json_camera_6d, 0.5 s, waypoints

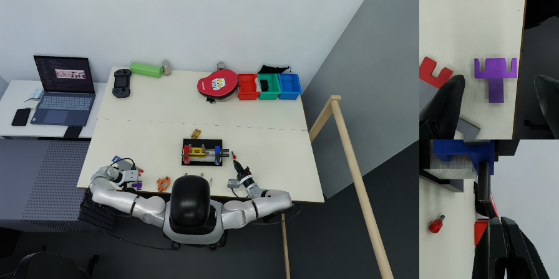R 120 109 1114, -48 -76 44, 2 -51 -86, 1. L -354 210 1117, 45 41 79, 4 88 -47, 61. Camera 1126, 2 -48 -88
{"right": {"position": [0.120, 0.109, 1.114], "rotation": [-0.875, 0.408, -0.259, 0.017, -0.510, -0.860], "gripper": 0.001}, "left": {"position": [-0.354, 0.210, 1.117], "rotation": [0.891, -0.243, -0.383, 0.038, 0.881, -0.472], "gripper": 0.061}}

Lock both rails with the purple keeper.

{"right": {"position": [0.120, 0.108, 1.114], "rotation": [-0.876, 0.408, -0.257, 0.016, -0.509, -0.861], "gripper": 0.002}, "left": {"position": [-0.346, 0.220, 1.138], "rotation": [0.896, -0.242, -0.373, 0.038, 0.878, -0.478], "gripper": 0.060}}
